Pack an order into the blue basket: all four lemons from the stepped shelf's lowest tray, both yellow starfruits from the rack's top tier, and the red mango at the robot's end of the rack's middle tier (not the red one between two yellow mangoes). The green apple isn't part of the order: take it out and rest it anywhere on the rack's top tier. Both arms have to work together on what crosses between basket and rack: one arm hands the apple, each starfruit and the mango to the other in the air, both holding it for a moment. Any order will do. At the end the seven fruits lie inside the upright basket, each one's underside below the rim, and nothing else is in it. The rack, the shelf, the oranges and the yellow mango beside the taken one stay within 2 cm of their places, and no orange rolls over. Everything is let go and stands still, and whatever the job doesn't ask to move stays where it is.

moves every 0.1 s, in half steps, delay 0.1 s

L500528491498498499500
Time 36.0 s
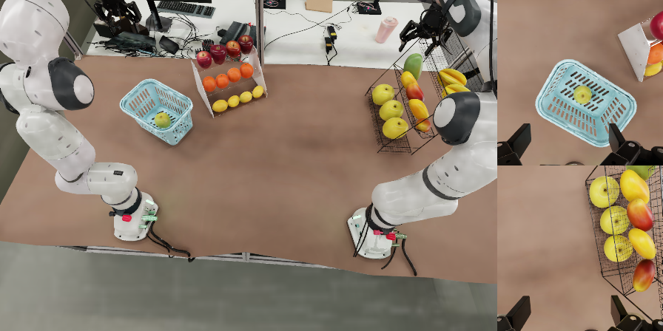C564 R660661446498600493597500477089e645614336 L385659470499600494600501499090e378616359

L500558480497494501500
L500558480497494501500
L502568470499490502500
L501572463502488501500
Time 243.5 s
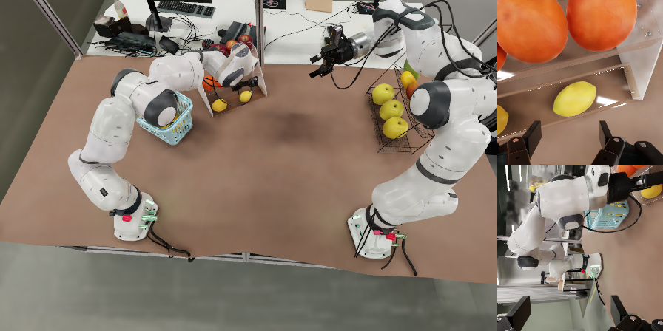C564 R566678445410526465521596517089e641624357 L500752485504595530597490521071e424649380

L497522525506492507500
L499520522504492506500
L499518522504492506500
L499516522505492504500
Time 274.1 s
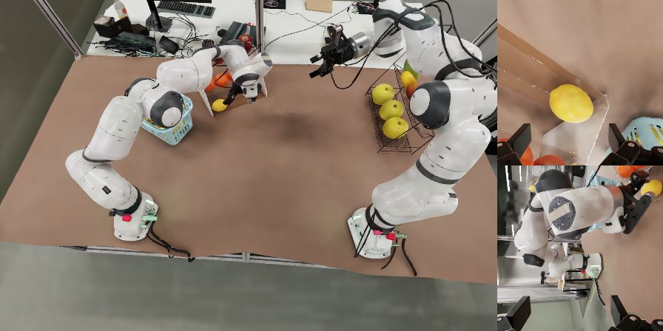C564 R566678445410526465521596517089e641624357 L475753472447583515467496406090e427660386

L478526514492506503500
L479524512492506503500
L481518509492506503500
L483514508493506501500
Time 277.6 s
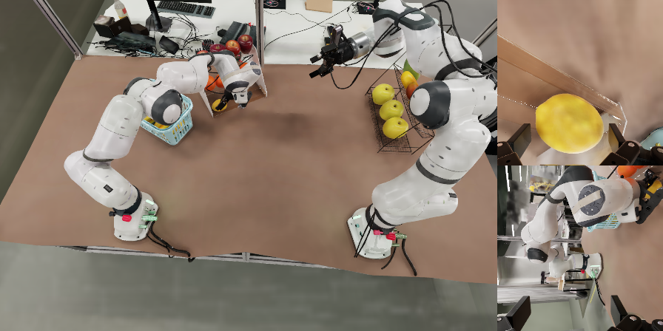C564 R566678445410526465521596517089e641624357 L464770477446583513464491407090e424663390

L495514506504498500500
L499508506506498501500
L502504505506498501500
L503504503505496498500
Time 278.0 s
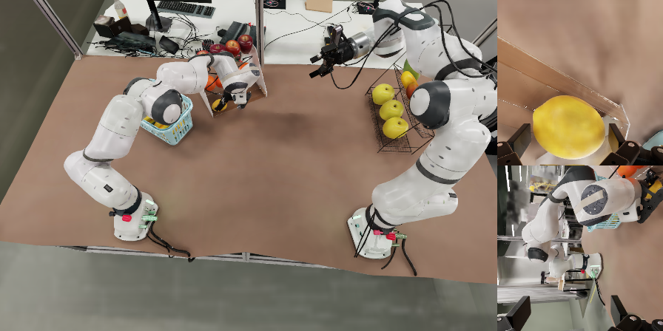C564 R566678445410526465521596517089e641624357 L463772477446583513463491407090e423664391

L503502503505496498500
L503502503505496498500
L501502503504496500500
L501502503504496500500
L501502503504496500500
L501502503504496500500
L501502503504496500500
L501502503504496500500
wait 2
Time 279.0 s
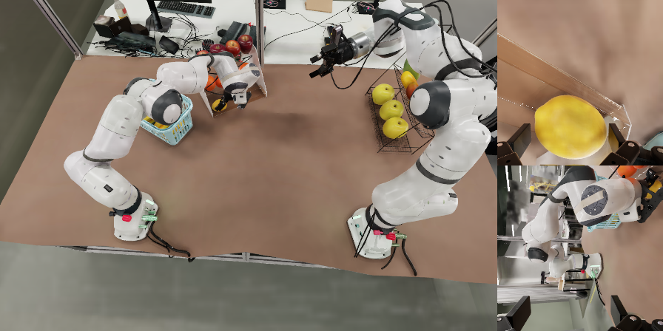C564 R566678445410526465521596517089e641624357 L463772478446583514464492407090e423664391

hold
hold
L502502501501500498460
L503502499500500500460
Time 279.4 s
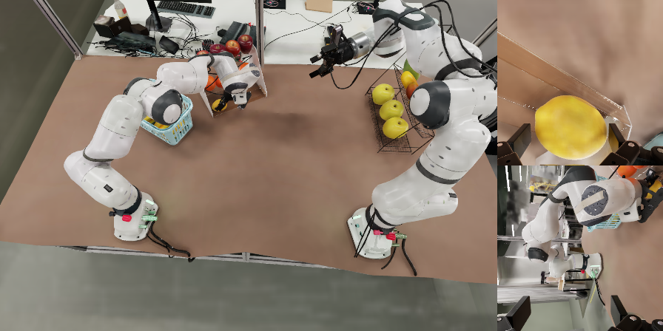C564 R566678445410526465521596517089e641624357 L463772478446583514465493407088e423664391

L501502498500500500460
L501500498500500500460
L499502497500500500460
L499502497500500500460
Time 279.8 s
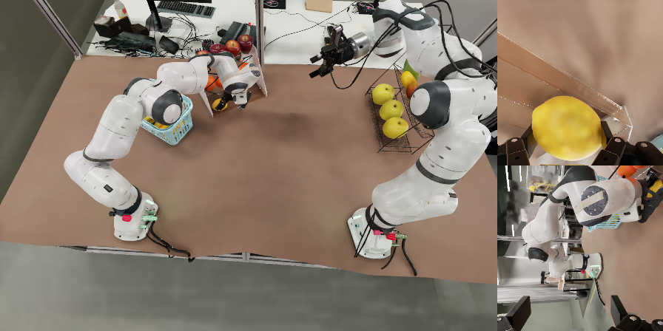C564 R566678445410526465521596517089e641624357 L463772478446583514465493407072e423664391

L499502497500500500460
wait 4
L504490495
L508476493
L514462489
L520448485
L524428480
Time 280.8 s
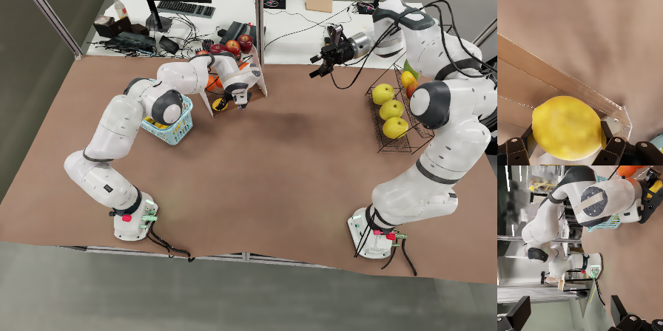C564 R566678445410526465521596517089e641624357 L464771478446583515464494407072e424663390

L524412476
L526402472
L527400469
L519424473
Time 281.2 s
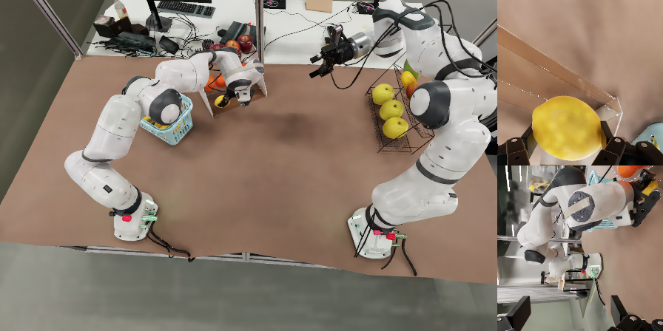C564 R566678445410526465521596517089e641624357 L468762476447583517463495407072e424660388

L510452478496496500490
L501474483493496501490
L498486486493496501490
L497488488493496501490
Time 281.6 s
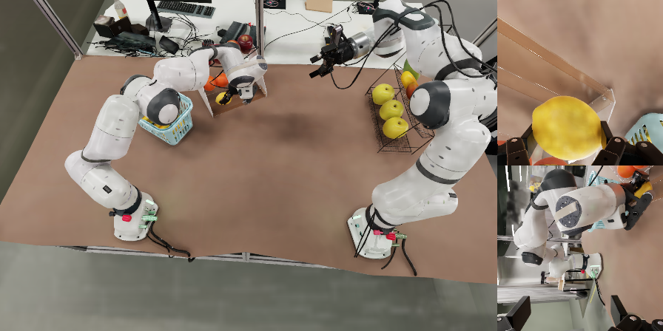C564 R566678445410526465521596517089e641624357 L470755475446582518463496407072e424657386

L499488488494496499490
L499488488494496499490
L499488488494496499490
L499488488494496499490
L499488488494496499490
L501488489494498499490
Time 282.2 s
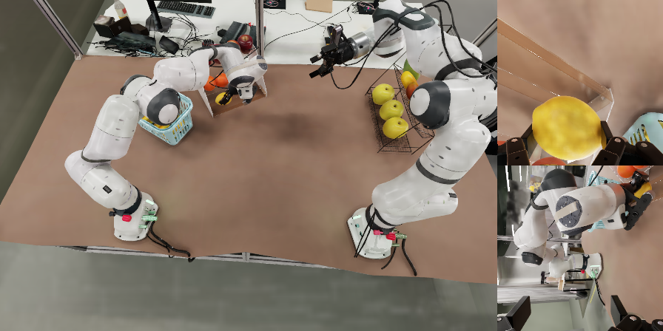C564 R566678445410526465521596517089e641624357 L470755474446582517464495407072e424657386

L501488494
L502490496
L502492496
L502494496
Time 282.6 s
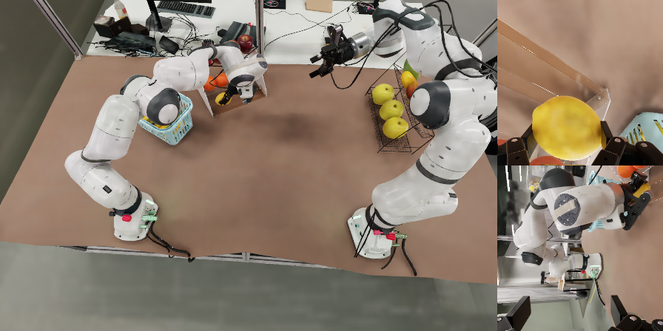C564 R566678445410526465521596517089e641624357 L470755473446583515465494406072e424657386

L501494498
L500496500
hold
hold
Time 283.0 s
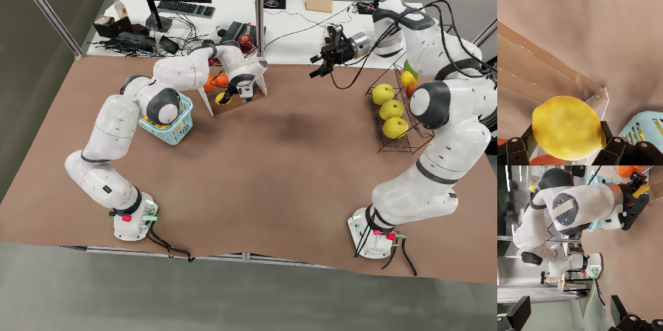C564 R566678445410526465521596517089e641624357 L470754473446583515464493407072e424657386

hold
hold
L485474484498498499490
L471448467496496498490
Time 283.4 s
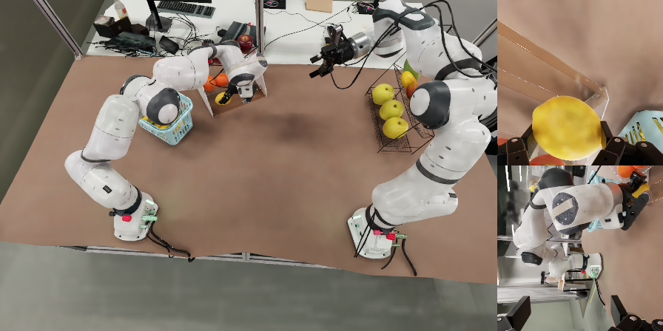C564 R566678445410526465521596517089e641624357 L470754473446583514464493407072e424656386

L446414454495494496490
L427390443494492493490
L407380440494488489490
L394382439493486486490
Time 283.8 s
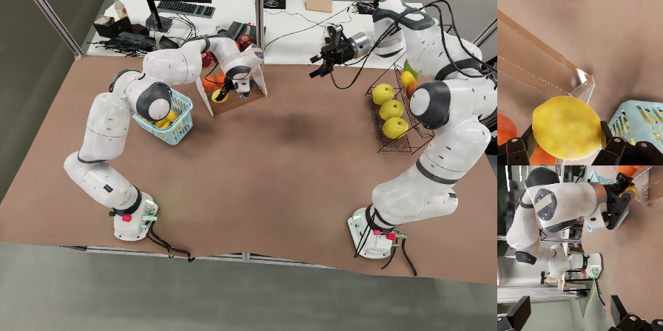C564 R566678445410526465521596517089e641624357 L465743469448585510468491406072e418647383

L382392440492484483490
L374404443493482481490
L383428449494480480490
L393448456497482479490
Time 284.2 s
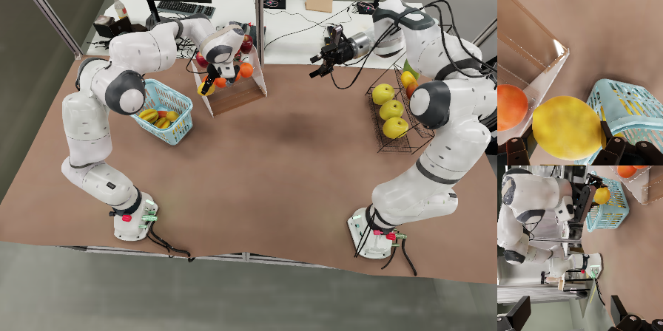C564 R566678445410526465521596517089e641624357 L449724463455589500477488404072e405631376

L404462461499482478490
L436482471500488485490
L435488473503488484490
L432492476501486483490
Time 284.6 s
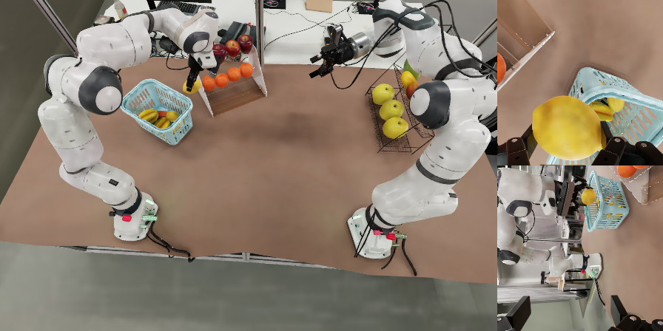C564 R566678445410526465521596517089e641624357 L436716458464593493485487402072e395622367

L419490474501482478490
L433492483503486484490
L427492482504484482490
L425494477504484482490
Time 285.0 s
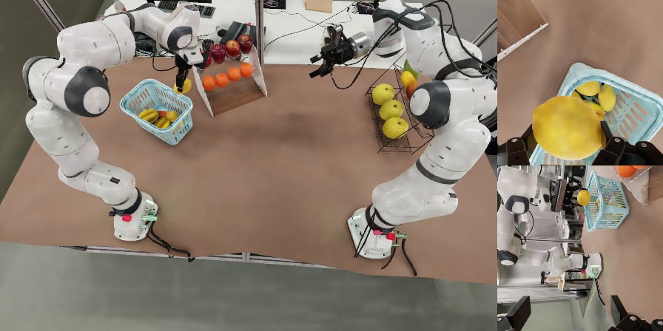C564 R566678445410526465521596517089e641624357 L426714455473596488491485401072e389618361

L416496473503480479490
L434500481503486484490
L430502479504484482490
L428504476504484482490
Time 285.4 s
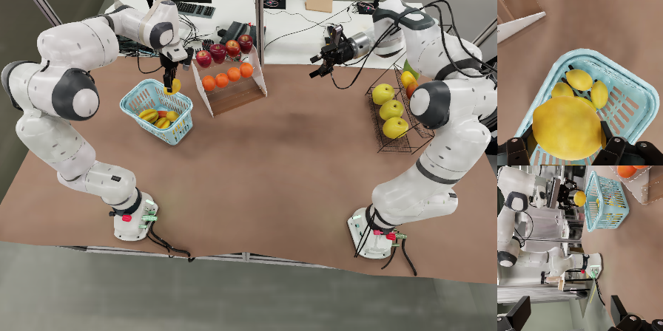C564 R566678445410526465521596517089e641624357 L415713452483597485499484401072e384614354

L418506473503480479490
L435506479505484485490
L433506478506484483490
L430508475504484482490
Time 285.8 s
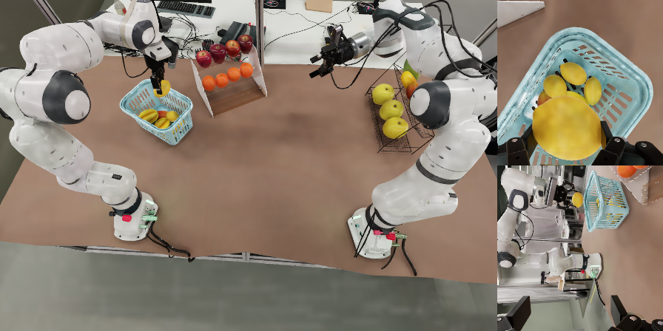C564 R566678445410526465521596517089e641624357 L403712448494598482506482402072e380612348

L420510472503480479490
L435510479505484485490
L433510478506484483490
L434510476506484483490
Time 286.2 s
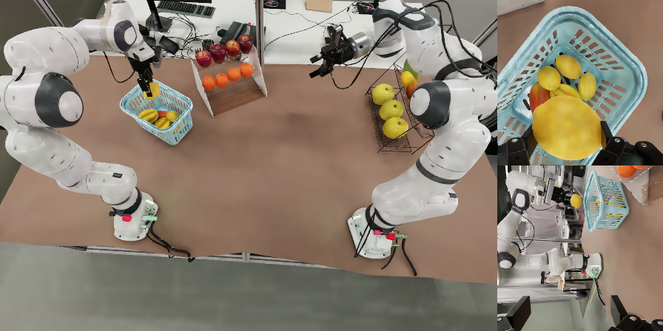C564 R566678445410526465521596517089e641624357 L394713445504598481511480403072e378611343

L434510476506482483490
L437510480504484486490
L447510482505486489490
L458508485504488491490
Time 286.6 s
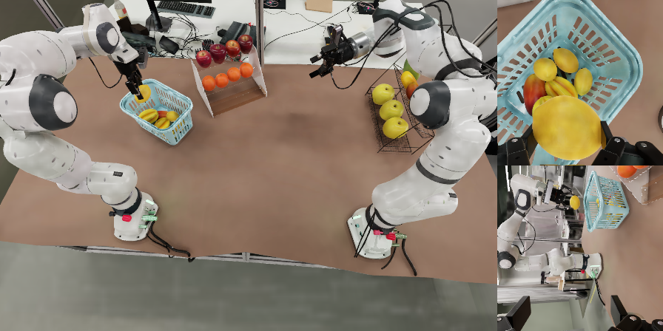C564 R566678445410526465521596517089e641624357 L384713441514597481517479404072e375611339

L466508489506490492490
L471508491505490494490
L473508492504492495490
L476508496504492495490
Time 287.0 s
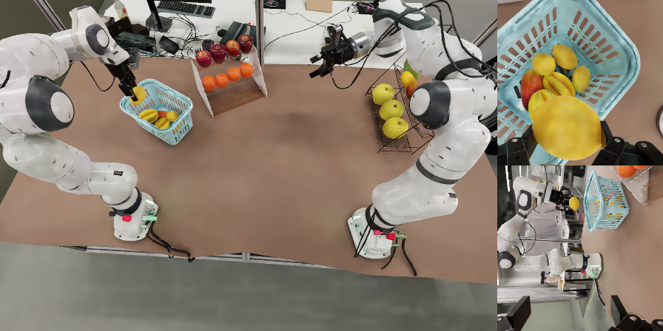C564 R566678445410526465521596517089e641624357 L379713439519596481519478404072e374611337

L477508496503492497490
L477506496503492497490
L477506496503492497490
L484506497503494497490
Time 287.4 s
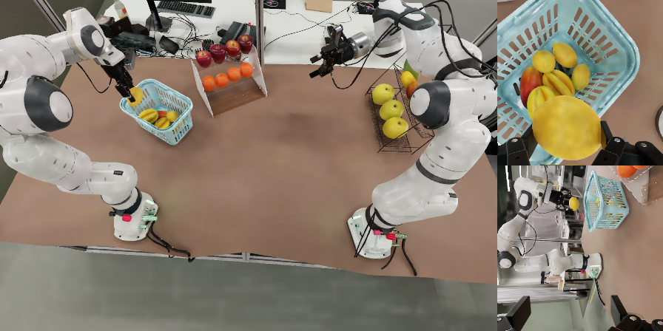C564 R566678445410526465521596517089e641624357 L376714438522596482521477405072e374611336

L488506497503496499490
L492506499
L494506499
L494506499
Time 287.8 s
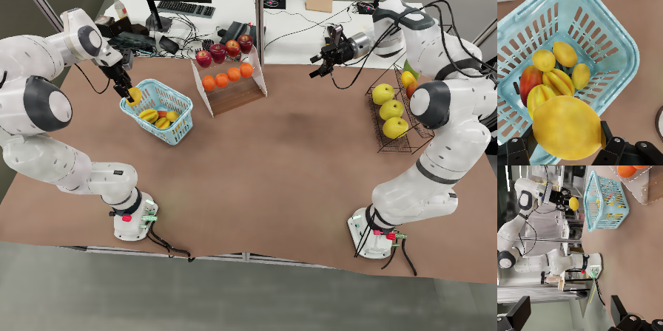C564 R566678445410526465521596517089e641624357 L375714437523596482521477405072e374611336

L494506499
L495504502
L497502503
hold
hold
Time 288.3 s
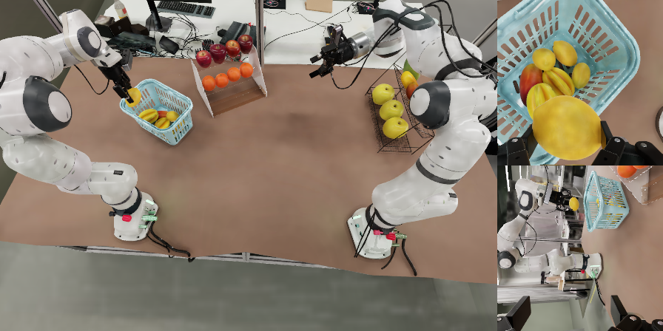C564 R566678445410526465521596517089e641624357 L375714437523596483522478405072e373611336

hold
L500502504
hold
hold
hold
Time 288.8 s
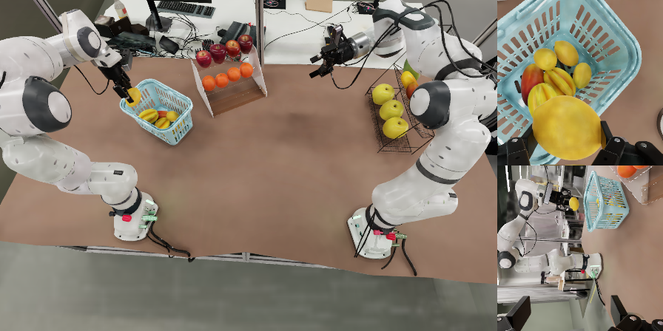C564 R566678445410526465521596517089e641624357 L374714438523596484522478405072e373611336

hold
hold
hold
hold
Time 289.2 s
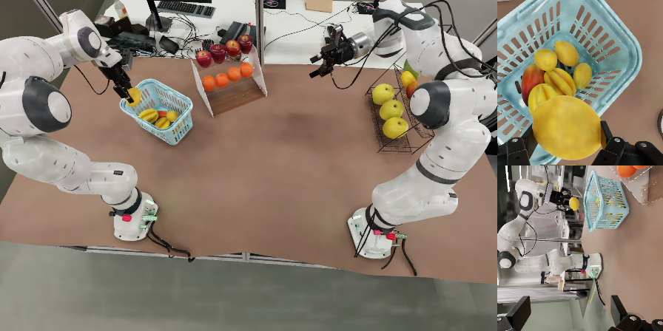C564 R566678445410526465521596517089e641624357 L375714438523596484522479405072e373611336

L525514498498502505490
L551528499496508509490
L551530499496508509490
L561538501493510510490
L560546503492510512490
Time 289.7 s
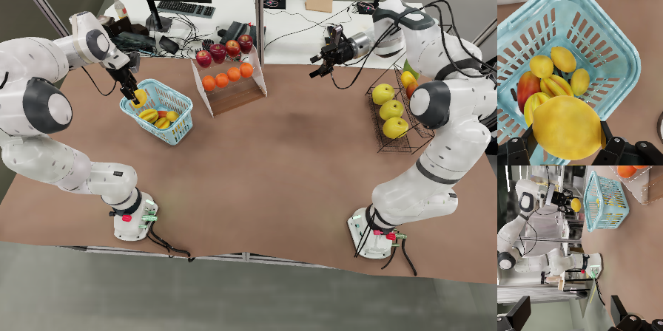C564 R566678445410526465521596517089e641624357 L382717437521596482520478405072e374611336

L564552505492510514490
L569558507493510515490
L572558506493510515490
L572556506494510513490
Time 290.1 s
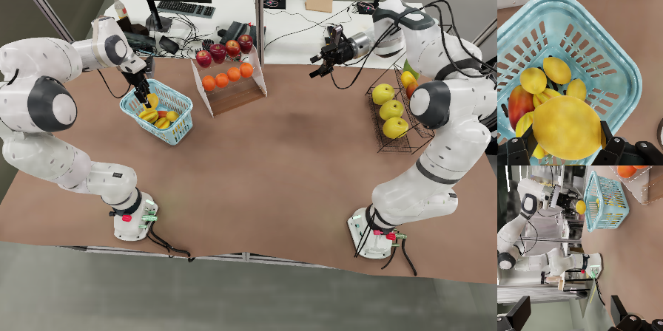C564 R566678445410526465521596517089e641624357 L395724436515596479517476404072e376611340

L569558507496510514490
L569560507496510514490
L567560508496508514490
L547576508498506510490
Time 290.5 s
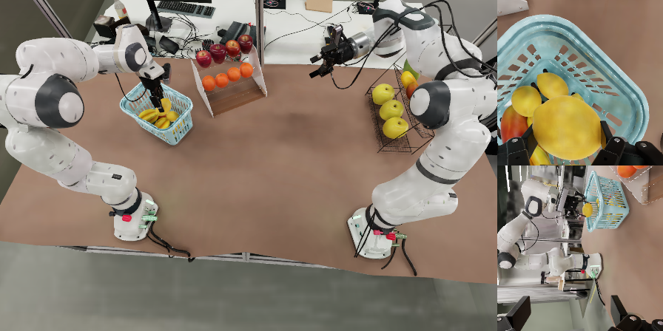C564 R566678445410526465521596517089e641624357 L406730436511597477514476404072e379612345

L526590510499504508490
L508598510499504508490
L497594507498502505490
L497584507498502505490
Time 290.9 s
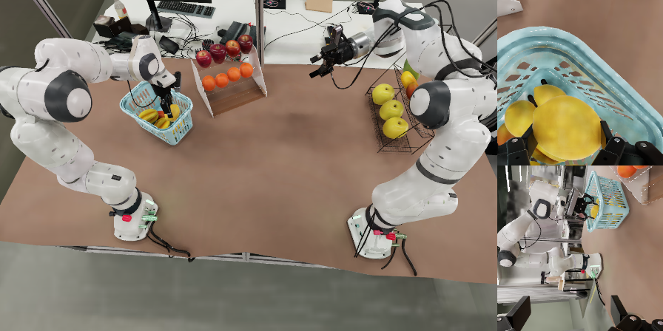C564 R566678445410526465521596517089e641624357 L411743436508597477514476404072e381614352

L497570507
L498556505
L498546505
L498534504
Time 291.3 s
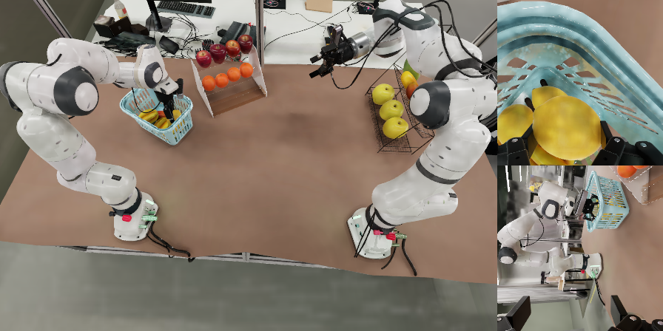C564 R566678445410526465521596517089e641624357 L411751437507597477515476404072e382615357

L498530504
L498528504
L498528504
L498530504
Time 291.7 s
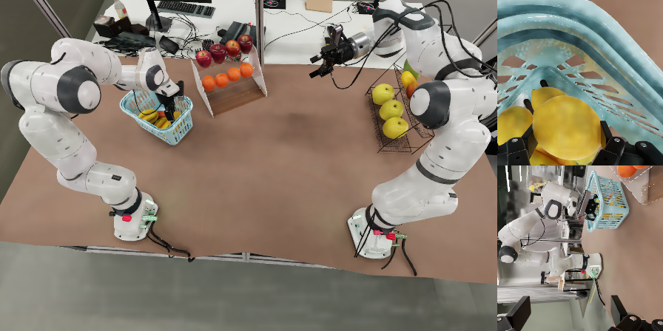C564 R566678445410526465521596517089e641624357 L411754437507597477515476404072e383616360

L498532504
L498528504
L499522502
L501516503
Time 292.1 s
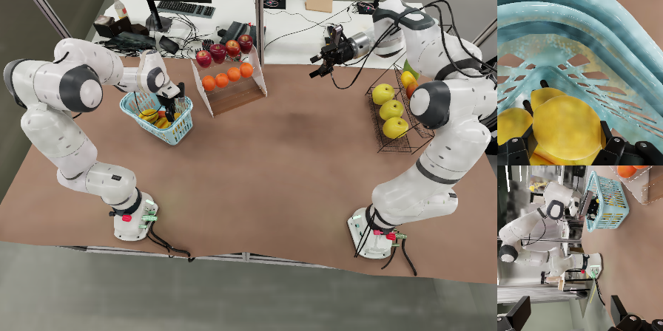C564 R566678445410526465521596517089e641624357 L411757437507597477515476404072e383617361

L501512503
L498510504
L498510504
L498510504
L498510504
L498510504
L500510504
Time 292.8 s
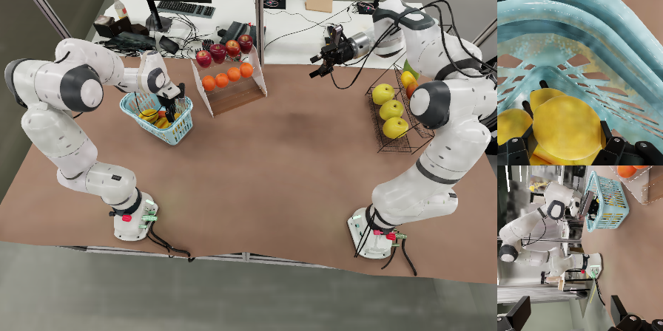C564 R566678445410526465521596517089e641624357 L411757437506597477514476404072e383617362

L500508504
L499504506
L499502508
L499500508
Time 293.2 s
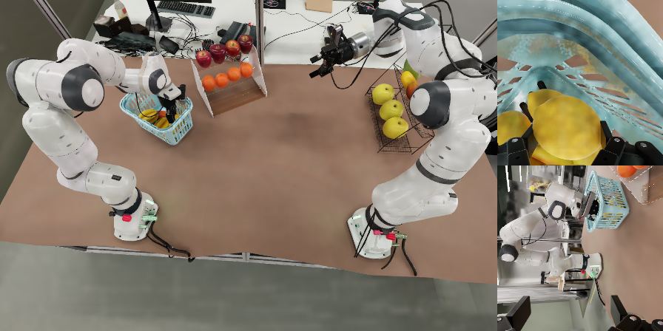C564 R566678445410526465521596517089e641624357 L411759436505597477513476404072e384617362

L499498508
L499498508
L499498508
L497500507
L498500505
L498500505
L500500504
L500500504
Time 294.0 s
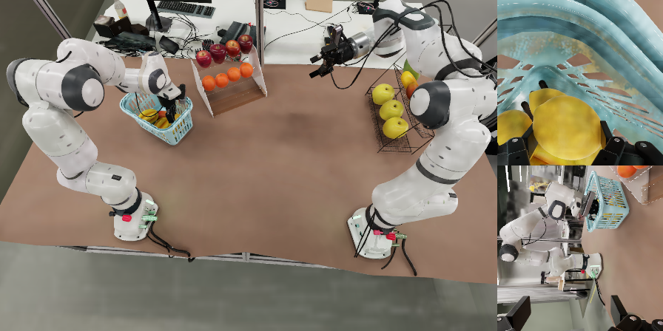C564 R566678445410526465521596517089e641624357 L411759437505597477513476404071e384617363

hold
hold
hold
hold
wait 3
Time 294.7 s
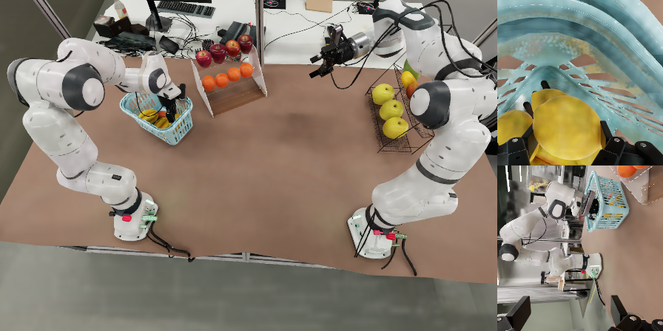C564 R566678445410526465521596517089e641624357 L411759438506597477513476404071e383618363

hold
hold
L499498497498500499516
L499498497498500499516
L499498497498500499516
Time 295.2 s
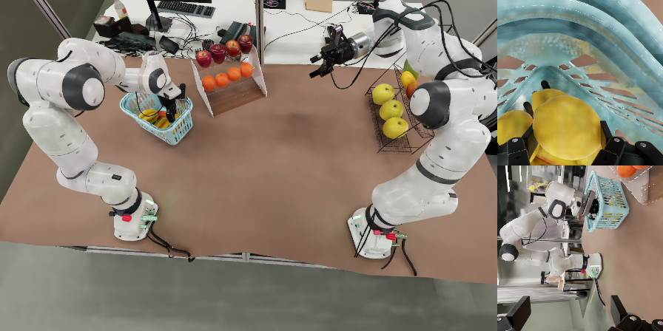C564 R566678445410526465521596517089e641624357 L411759438505597477514476404074e383618363

L501498498498500499510
hold
hold
hold
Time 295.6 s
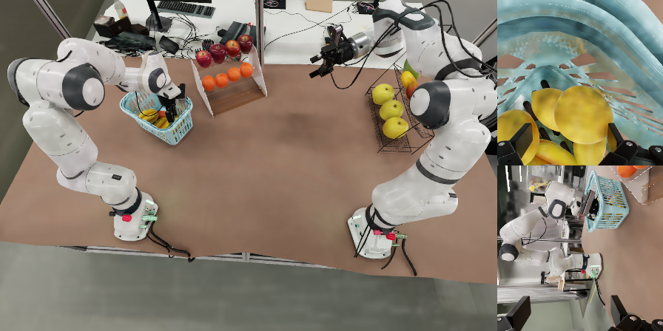C564 R566678445410526465521596517089e641624357 L410759437505597476514476404087e383618363

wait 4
L501468498
L501434498
L500394500
L499362497
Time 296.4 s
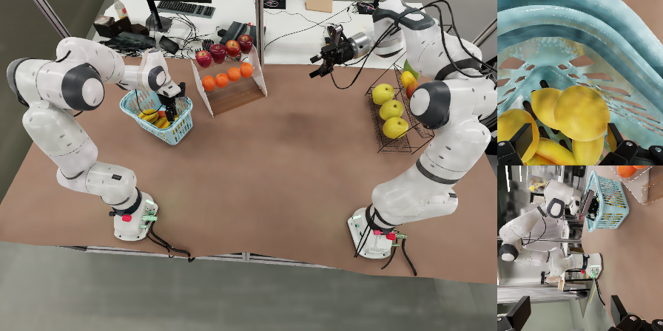C564 R566678445410526465521596517089e641624357 L411755438505597475513474404087e383617362

L498340495
L498332490
L498332490
L498336490
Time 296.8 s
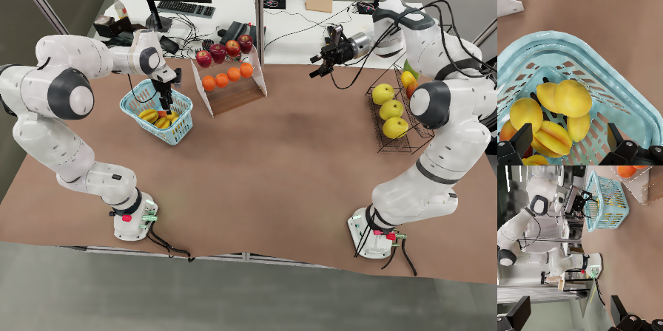C564 R566678445410526465521596517089e641624357 L411730438506597475513474404087e381613351

L498352490
L499368493
L498414495
L497454497
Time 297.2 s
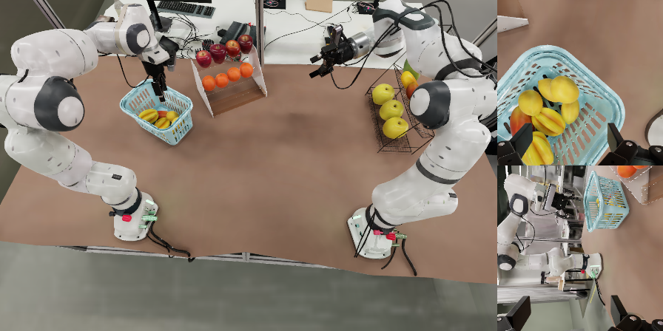C564 R566678445410526465521596517089e641624357 L411709438506597476513475404087e380611343

L497486497
L498500495
L499502497
hold
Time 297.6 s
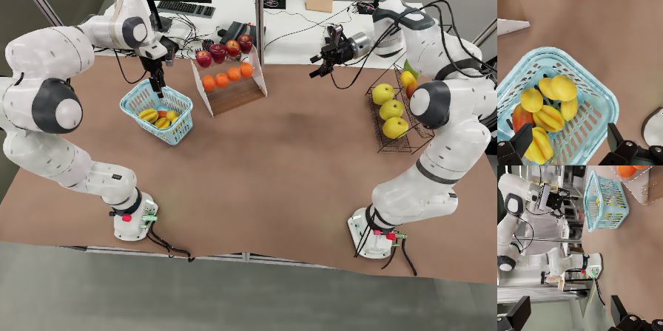C564 R566678445410526465521596517089e641624357 L411707438506597476513475404087e379611341

hold
hold
hold
hold
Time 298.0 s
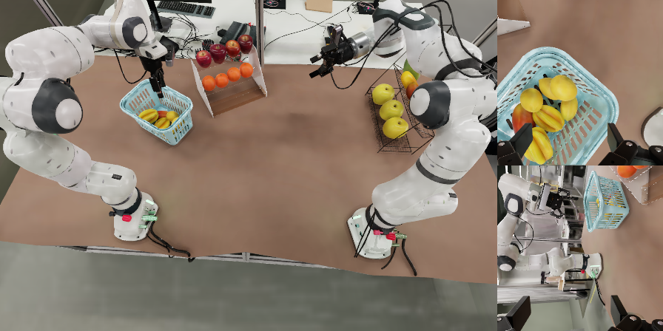C564 R566678445410526465521596517089e641624357 L411707438506597476513475404087e379611341

hold
hold
hold
hold
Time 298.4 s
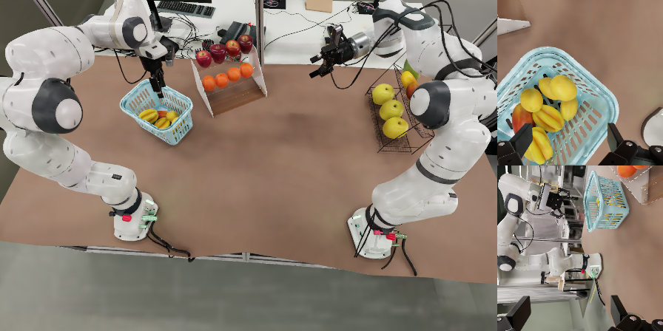C564 R566678445410526465521596517089e641624357 L411707438506597476513475404087e379611341

hold
hold
hold
hold
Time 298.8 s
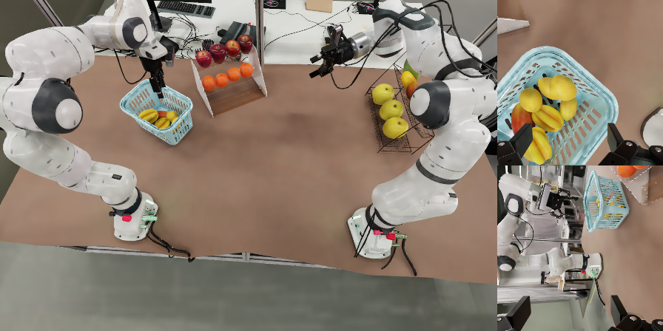C564 R566678445410526465521596517089e641624357 L411707437506597475514475404087e379611341

done
